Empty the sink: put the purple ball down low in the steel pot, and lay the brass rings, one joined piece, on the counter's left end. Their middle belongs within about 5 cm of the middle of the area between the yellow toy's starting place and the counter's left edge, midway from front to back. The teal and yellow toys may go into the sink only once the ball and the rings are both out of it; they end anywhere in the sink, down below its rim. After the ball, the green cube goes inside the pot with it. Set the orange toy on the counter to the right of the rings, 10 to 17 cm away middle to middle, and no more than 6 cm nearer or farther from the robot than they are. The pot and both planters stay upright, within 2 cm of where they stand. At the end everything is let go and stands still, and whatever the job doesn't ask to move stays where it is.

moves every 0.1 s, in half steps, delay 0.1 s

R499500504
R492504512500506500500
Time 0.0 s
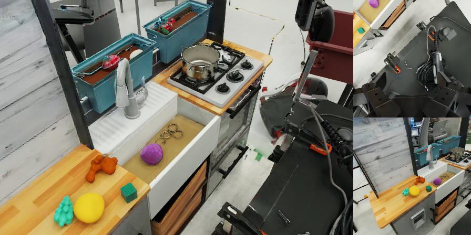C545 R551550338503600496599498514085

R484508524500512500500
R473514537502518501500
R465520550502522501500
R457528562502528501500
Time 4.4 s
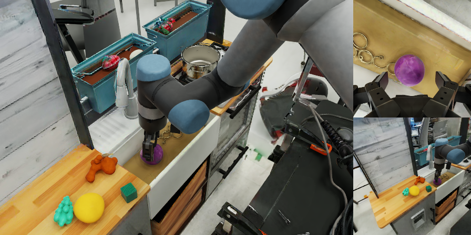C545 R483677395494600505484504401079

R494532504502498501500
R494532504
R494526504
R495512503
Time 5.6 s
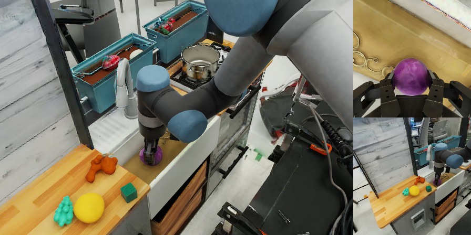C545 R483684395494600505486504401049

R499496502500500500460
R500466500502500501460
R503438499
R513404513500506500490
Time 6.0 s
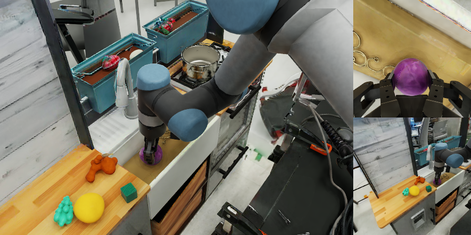C545 R483681395493600506486505401049

R524390529498512499490
R538388552497526497490
R544394565495536496490
R550404577493544496490
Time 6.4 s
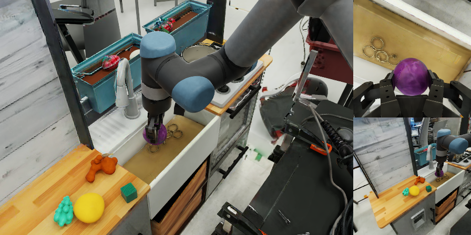C545 R488663401495600505476504403049

R551406582493544496490
R554412587495544496490
R553414589495544496490
R554418591497534497490
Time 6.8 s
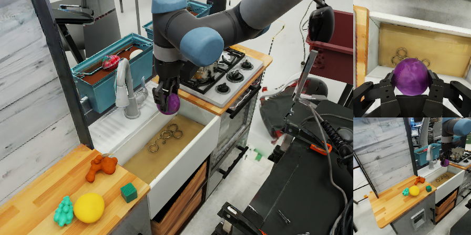C545 R497647415499600501451501413049

R554418593497522497490
R555420596501508498490
R555420596
R536448562
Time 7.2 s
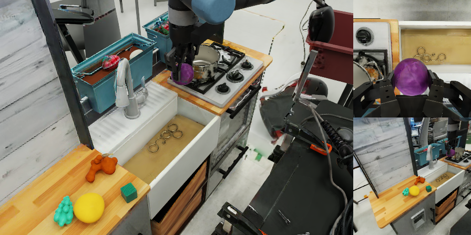C545 R507633432500600500440500420049

R516474528
R501494503
R499494502
hold
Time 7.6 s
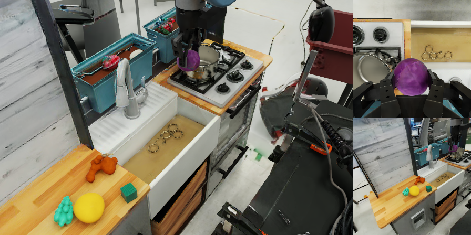C545 R510629437500600500440500420049

hold
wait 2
R515504532
R547510602
R584520660
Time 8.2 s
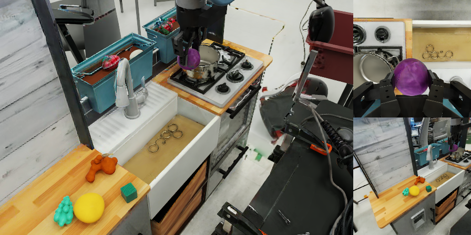C545 R511628441500600501440501420049

R586522648
R552518578
R517512520
R501510498
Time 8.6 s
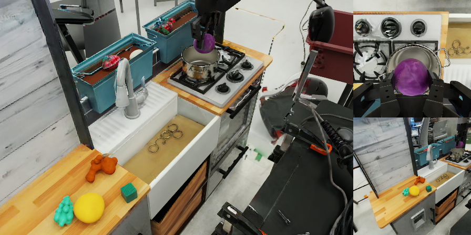C545 R523630462500600501440501420049

R501510496
R501510496
R501506498
hold
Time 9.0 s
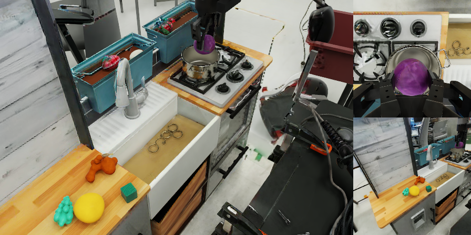C545 R523631462500600501440501420049

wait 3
R495512496
R492522493
R492530493
R497532497
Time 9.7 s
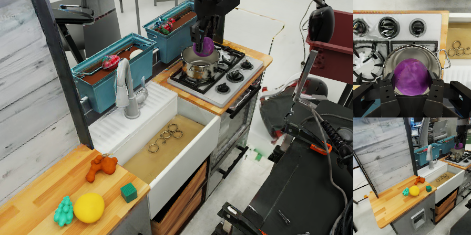C545 R522633461500600501440501420049

R499534497
R499536497
R499536497
R500536500
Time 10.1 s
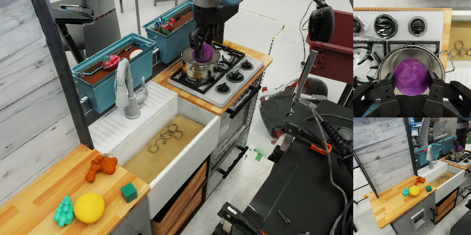C545 R522639461500600501440501420049

R501534498
R499526497
R498512499
hold
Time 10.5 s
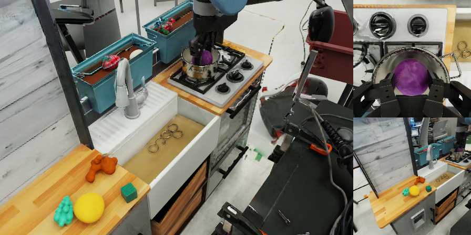C545 R522644461500600500440501420049

hold
hold
R500498500500500500516
R500496500500500500516
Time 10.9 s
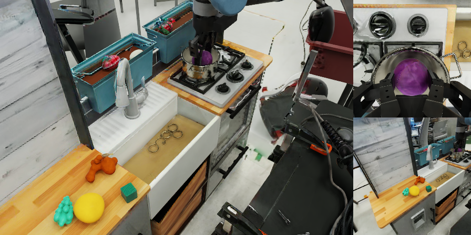C545 R522644461500600500440501420049

R500496500500500500516
R500496500500500500511
R500464500
R500430500
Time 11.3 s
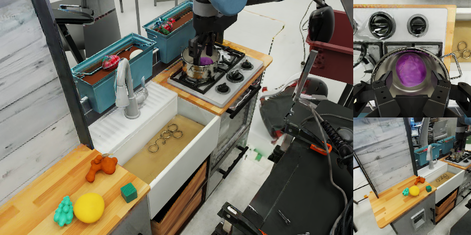C545 R522644461501600500440500420065

R482410465501498496500
R466416430505496491500
R452420402504496493477
R452420402504498495477
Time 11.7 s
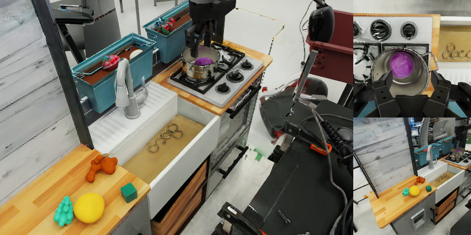C545 R518631453504600501442503419064

R453420400502498501477
R453420398503498499493
R471446436
R486474472
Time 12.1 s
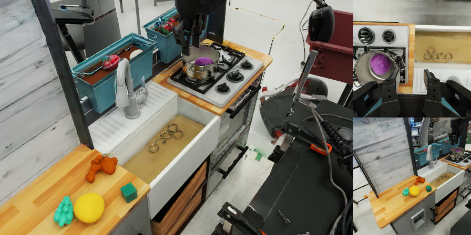C545 R510618436505600502443505418041

hold
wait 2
R495524496
R482588490
R469672473
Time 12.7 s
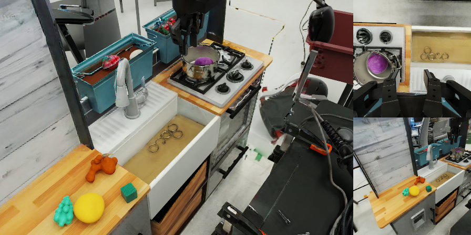C545 R509619434505600503443505418041

R464736450
R468752431
R479724424
R490654440
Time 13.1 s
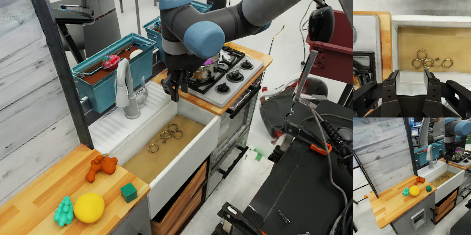C545 R503657425505600503443505418041

R498572468
R501520490
R501504496
R501504498
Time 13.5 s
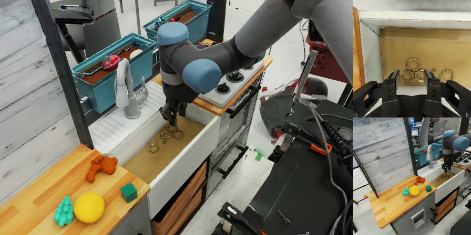C545 R502671420505600503443505418041

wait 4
R500530500
R500586500
R501610498
R501574498
R500522500
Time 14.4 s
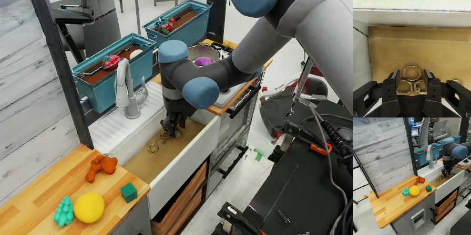C545 R502684419505600503443505418041

hold
R499498504
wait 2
R500500500
R500502500
hold
R500504500
R500504500
R500506500
R500504500
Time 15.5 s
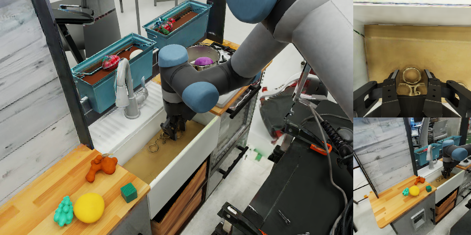C545 R502686420505600503443505418041

R500504500
R500504500
R500506500
R500506500
R500504500
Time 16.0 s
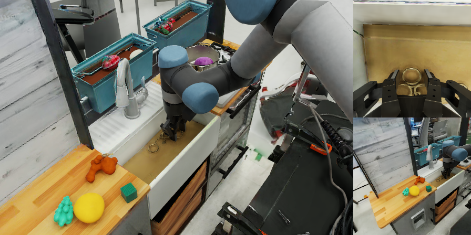C545 R502687420505600503443505418041

R500500500
hold
R500498500
hold
hold
R501496498
R501496498
R501496498
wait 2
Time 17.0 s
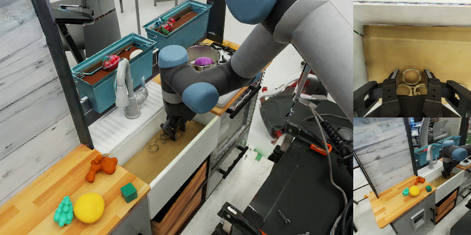C545 R502687420505600503443505418041

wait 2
R500500500499500502460
R500500500499500502460
R500500500499500502460
R500500500500500500467
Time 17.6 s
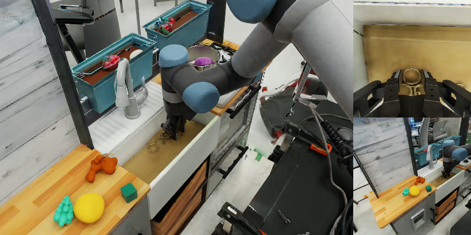C545 R502686420504600503443505418033

R500500500500500500467
R500500500500500500467
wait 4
R500474500
R498446499
R485428468500494500490
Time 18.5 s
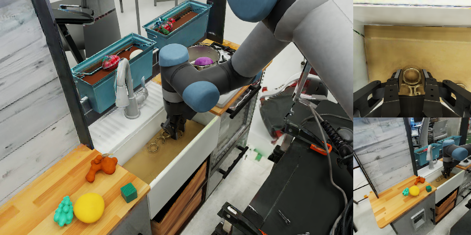C545 R502684419504600503443505418033

R471432436499488502490
R460436409499472502490
R460436411499462504490
R460434411499456504490
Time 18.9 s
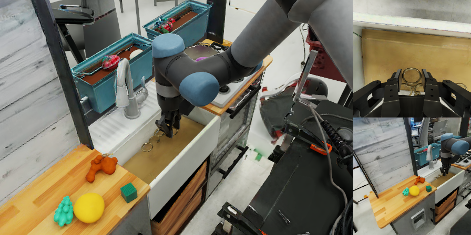C545 R497672408503600503452504413033

R460434411498456506490
R460436409498456506490
R460436411498454506490
R460436411499456504490
